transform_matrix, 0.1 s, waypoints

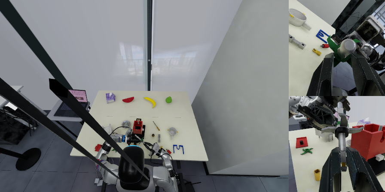R 209 -46 139, 51 86 6, 86 -51 3, 10. L 227 -3 162, -6 -99 -9, -79 -1 61, 22. Camera -76 -66 1005, 67 3 -74, 1 -100 -3
right matrix: -0.056 0.859 0.509 0.209 -0.039 -0.512 0.858 -0.046 0.998 0.028 0.062 0.139; gripper: 0.010
left matrix: 0.612 -0.789 -0.061 0.227 -0.110 -0.009 -0.994 -0.003 0.783 0.615 -0.092 0.162; gripper: 0.022

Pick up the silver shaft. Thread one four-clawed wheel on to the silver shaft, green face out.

right matrix: -0.061 0.860 0.506 0.208 -0.049 -0.509 0.859 -0.045 0.997 0.027 0.073 0.140; gripper: 0.000
left matrix: 0.619 -0.783 -0.070 0.225 -0.117 -0.004 -0.993 -0.005 0.777 0.623 -0.095 0.161; gripper: 0.020
